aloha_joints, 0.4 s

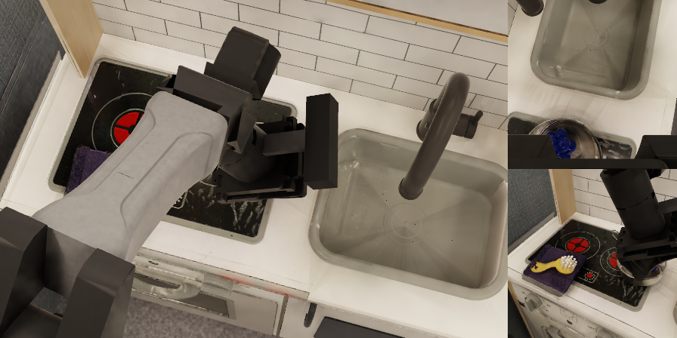R joints -9 106 74 -46 23 66, 358 -86 113, 13 -42 -90, -98 -22 -3, 28. Camera 84 -164 916, 34 10 -93, 27 -96 0
[-0.156, 1.856, 1.294, -0.801, 0.403, 1.160, 0.37]

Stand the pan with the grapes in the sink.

[-0.158, 1.884, 1.258, -0.762, 0.401, 1.139, 0.38]
